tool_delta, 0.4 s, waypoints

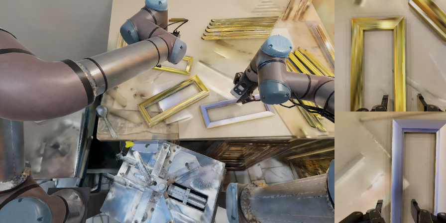R 324 694 372, -1 100 0, 21 0 -98, 48. L -31 692 563, 0 100 0, -20 0 -98, 47. Camera 750, 1 92 39, 100 -1 0

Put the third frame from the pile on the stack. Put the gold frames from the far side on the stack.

R513502502500500501499 L507493505500500504501
